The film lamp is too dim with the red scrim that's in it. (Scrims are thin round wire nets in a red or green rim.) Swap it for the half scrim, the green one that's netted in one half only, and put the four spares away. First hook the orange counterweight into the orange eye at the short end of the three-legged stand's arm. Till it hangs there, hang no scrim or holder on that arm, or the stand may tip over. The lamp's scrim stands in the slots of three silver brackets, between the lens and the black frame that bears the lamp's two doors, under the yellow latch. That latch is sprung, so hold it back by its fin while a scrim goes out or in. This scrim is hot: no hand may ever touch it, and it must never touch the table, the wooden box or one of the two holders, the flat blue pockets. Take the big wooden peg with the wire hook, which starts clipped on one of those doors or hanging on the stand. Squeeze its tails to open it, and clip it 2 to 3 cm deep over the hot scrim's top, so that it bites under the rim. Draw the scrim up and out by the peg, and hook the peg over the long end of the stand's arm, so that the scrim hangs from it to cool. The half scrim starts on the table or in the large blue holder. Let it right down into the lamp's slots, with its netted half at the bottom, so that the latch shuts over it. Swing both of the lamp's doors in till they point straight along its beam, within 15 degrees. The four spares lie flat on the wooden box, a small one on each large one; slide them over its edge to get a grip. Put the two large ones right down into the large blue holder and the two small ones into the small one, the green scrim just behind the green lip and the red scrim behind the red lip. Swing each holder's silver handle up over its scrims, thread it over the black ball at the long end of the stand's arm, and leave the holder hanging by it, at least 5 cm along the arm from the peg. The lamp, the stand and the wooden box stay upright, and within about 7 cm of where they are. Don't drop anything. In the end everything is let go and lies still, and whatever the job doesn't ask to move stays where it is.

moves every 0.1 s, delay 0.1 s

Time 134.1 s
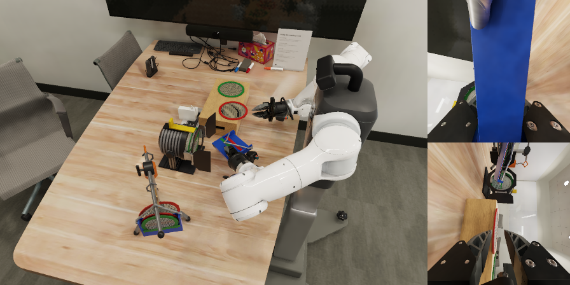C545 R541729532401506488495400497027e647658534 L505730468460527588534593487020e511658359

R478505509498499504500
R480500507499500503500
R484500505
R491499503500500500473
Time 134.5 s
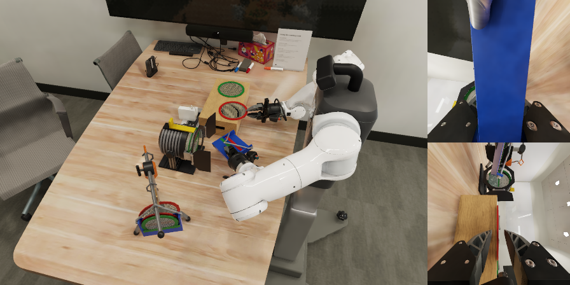C545 R533731534401501487499400500027e643666535 L505730468460527588534593487020e511658359

R497499503500500500473
R499499502500500500487
R499500502
R499500502
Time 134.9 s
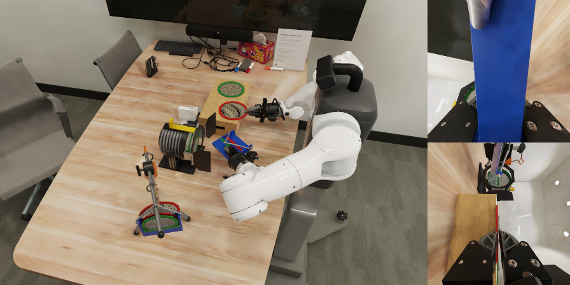C545 R532730534401500487500400501004e643666535 L505730468460527588534593487020e511658359

R499500502
R500500502
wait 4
R504488498
R509475495500499501497
R518466479498493503497
R526465469496489503497
R531469463496487499497
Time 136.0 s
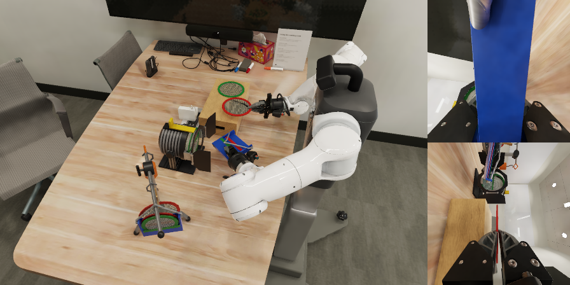C545 R538721530402499481500400502004e645656536 L505730468460527588534593487020e511658359

R533472463498487496497
R533476462498486492497
R532477461497484488497
R524481464495482487497
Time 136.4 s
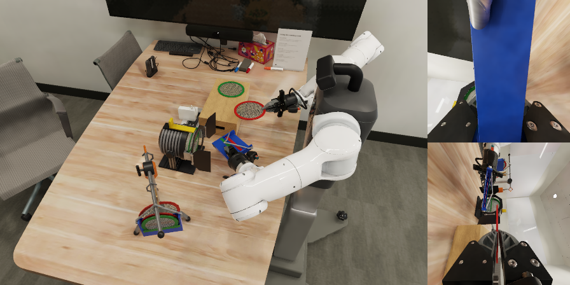C545 R552711515408508461489401506004e653642530 L505730468460527588534593487020e511658359

R517485468495481486497e498470497
R508489475495482487497e490478506
R503492480494484488497
R498494484494485490497
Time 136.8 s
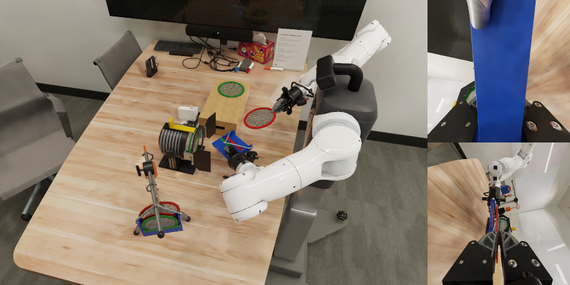C545 R558707503425522438466406508004e654631529 L505730468460527588534593487020e511658359

R495495486494485491497
R496497493497492495497e483497513
R498497499e491495505
R500498499
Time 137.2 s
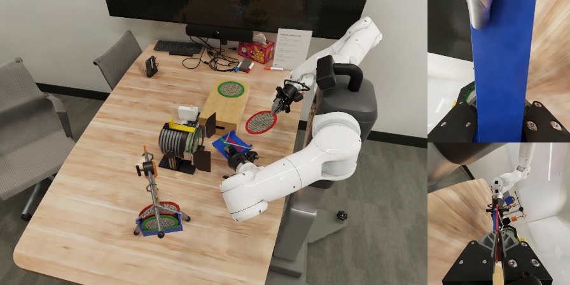C545 R557706499438526426455411507004e648630534 L505730468460527588534593487020e511658359

R499497498
R499497498
R499498498
R499498498
hold
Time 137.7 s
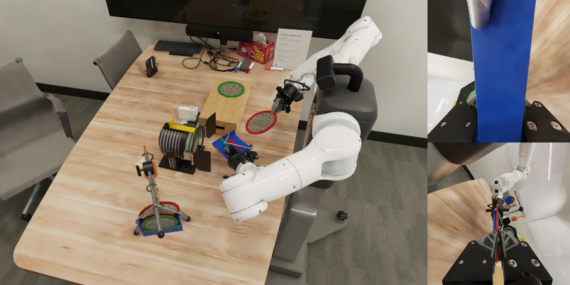C545 R557706499438525426455411507004e647629534 L505730468460527588534593487020e511658359

hold
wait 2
R491507496499499500497
R482514491
R483517489
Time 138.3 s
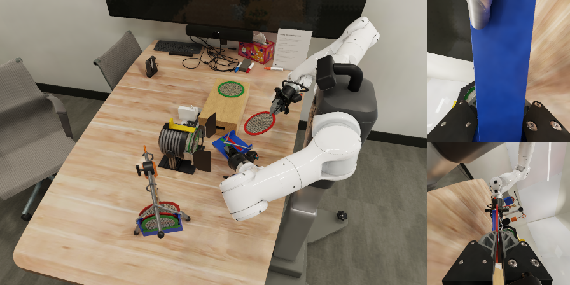C545 R554707497439524425455411508004e645631536 L505730468460527588534593487020e511658359

R486515490
R489513492499500500497
R491511493e483507510
R491510494499501501497e484506509
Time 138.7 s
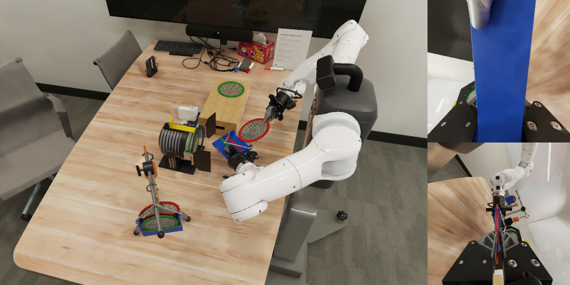C545 R549713493439524424455411508004e638636541 L505730468460527588534593487020e511658359

R492510493
R492509494500500501497
R491507494
R490507494499501502497
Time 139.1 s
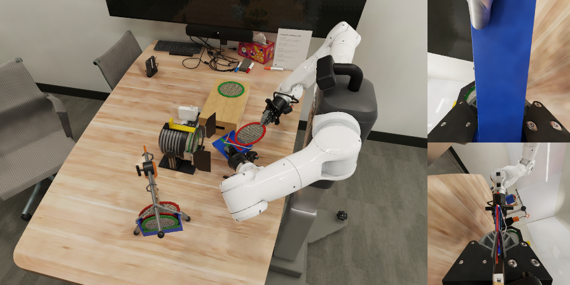C545 R544716490438522425457410509004e632639545 L505730468460527588534593487020e511658359

R489508493498501503497
R489509492498501504497
R488510492498501504497
R487508491498501502497
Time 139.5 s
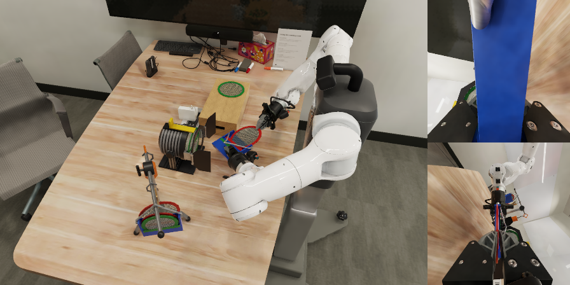C545 R539719487436517425462408512004e626644547 L504730468460527588534593487020e511658359

R486506492
R486505492
R485505492500500501497
R484505492
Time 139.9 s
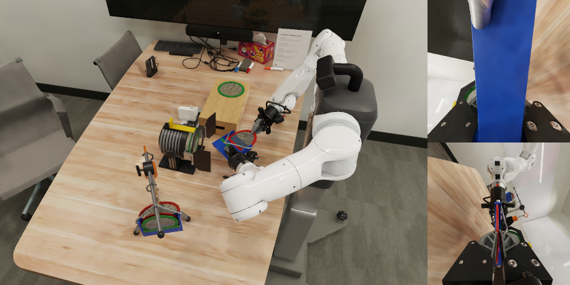C545 R534722483435515426463408514004e620649548 L505730468460527588534593486020e511658359

R484504492
R490502496
R497501500
hold
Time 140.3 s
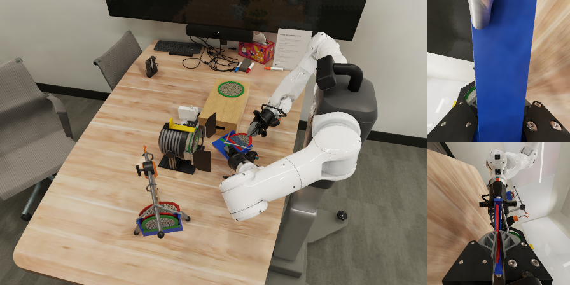C545 R529723481435514426464408514004e615652549 L505730468460527588534593487020e511658359

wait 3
R499500500500500501514
R499500500500500501511
R500501500500500500507
hold
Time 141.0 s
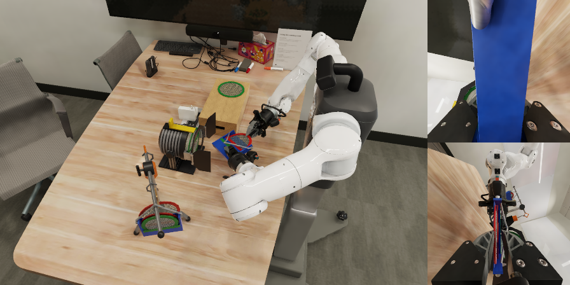C545 R529723481434513426465408514014e616652549 L505730468460527588534593487020e511658359

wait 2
R511498512
R521495525
R517497544506503495485
R510498554510506490485
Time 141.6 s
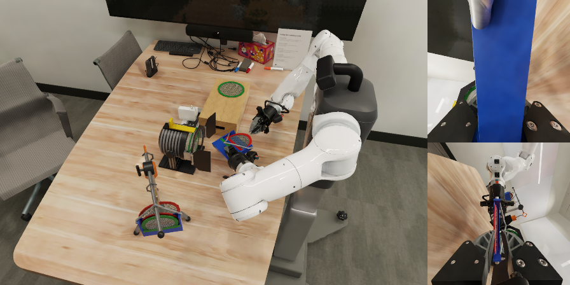C545 R534722488435516426463408513008e621648548 L505730468460527588534593487020e511658359

R495493561512508489500
R487493562512508488500
R479491564513508490500
R477492564513508490500
